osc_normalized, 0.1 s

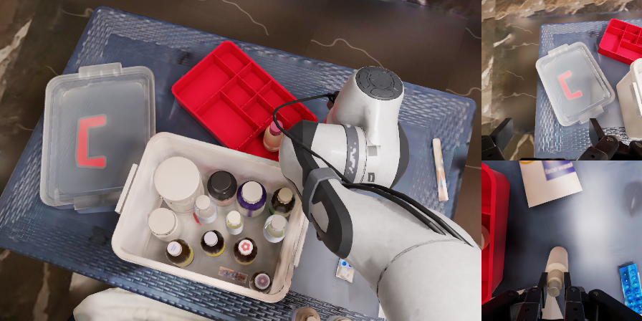R 593 -169 80, -14 4 -99, -26 -97 0, 22. L 351 401 397, 50 -1 -86, -3 -100 -1, 88. Camera 297 -89 999, 29 9 -95, 31 -95 0

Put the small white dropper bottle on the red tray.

[0.003, 0.001, 0.069, 0.000, 0.000, 0.000, 0.99, 0.000, 0.000, 0.000, 0.000, 0.000, 0.000, -1.00]
